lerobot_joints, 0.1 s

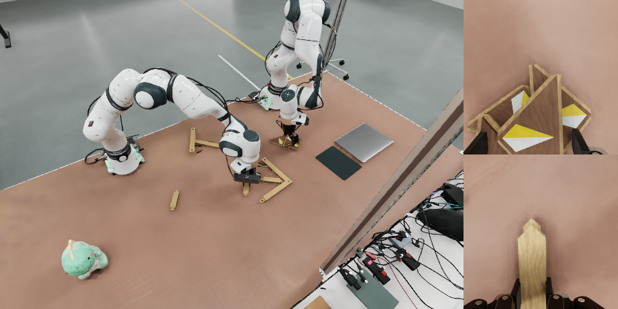R joints 57 43 -11 -97 11 139 80, 455 -30 16, 0 0 -100, -64 -77 0, 27. L joints 18 11 -48 -151 40 147 -146, 344 354 45, 3 24 -97, 99 -14 -1, 85. Camera 1061 -512 1104, -56 36 -75, 53 85 1
{"right_j1.pos": 56.8, "right_j2.pos": 43.1, "right_j3.pos": -11.1, "right_j4.pos": -96.6, "right_j5.pos": 11.4, "right_j6.pos": 138.9, "right_j7.pos": 80.2, "right_grip.pos": 31, "left_j1.pos": 18.3, "left_j2.pos": 10.6, "left_j3.pos": -47.6, "left_j4.pos": -151.2, "left_j5.pos": 40.1, "left_j6.pos": 146.7, "left_j7.pos": -146.3, "left_grip.pos": 95}

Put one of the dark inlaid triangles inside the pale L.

{"right_j1.pos": 56.8, "right_j2.pos": 43.1, "right_j3.pos": -11.1, "right_j4.pos": -96.6, "right_j5.pos": 11.4, "right_j6.pos": 138.9, "right_j7.pos": 80.2, "right_grip.pos": 0, "left_j1.pos": 18.3, "left_j2.pos": 10.7, "left_j3.pos": -47.5, "left_j4.pos": -151.1, "left_j5.pos": 40.2, "left_j6.pos": 146.6, "left_j7.pos": -146.4, "left_grip.pos": 95}
